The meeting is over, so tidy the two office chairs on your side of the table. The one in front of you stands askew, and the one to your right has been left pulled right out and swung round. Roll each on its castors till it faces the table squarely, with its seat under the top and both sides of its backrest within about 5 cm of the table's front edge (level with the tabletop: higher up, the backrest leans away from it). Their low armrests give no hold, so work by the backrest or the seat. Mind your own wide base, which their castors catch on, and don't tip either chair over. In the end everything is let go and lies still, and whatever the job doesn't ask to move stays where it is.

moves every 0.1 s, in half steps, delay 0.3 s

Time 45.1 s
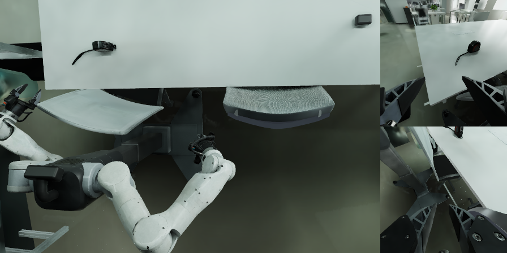C603 R460776196455585526546498589025e442673136 L244791256533556576592499461080e272783152

R474512496505504508500
R474512498505504508500
R472512498505504508500
R474512496504504506500
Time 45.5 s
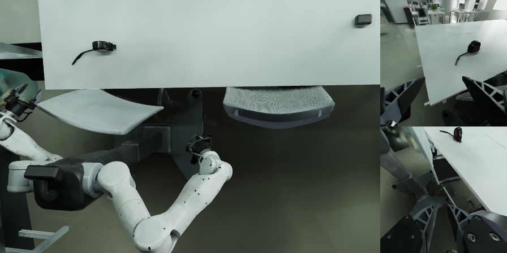C603 R455778195452582529549498587018e442673135 L244791256533556576592499461080e272783152

R478510498504502506500
R478510498504502506493
R474512498506502506493
R472512496507502508500
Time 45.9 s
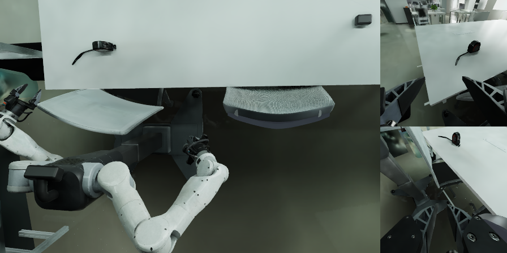C603 R450781194449579533552498585018e442674134 L244791256533556576592499461080e272783152

R474512498505504508500
R474512498505504508500
R470512496505502508500
R472512496505502508500
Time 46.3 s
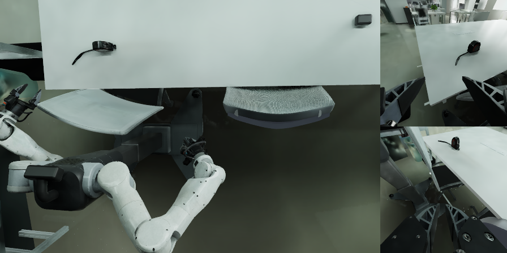C603 R445783194446576537554497584012e442675132 L244791256533556576592499461080e272783152

R476510500504502506500
R476512500504502506500
R474512498505504508500
R472512498505504508500
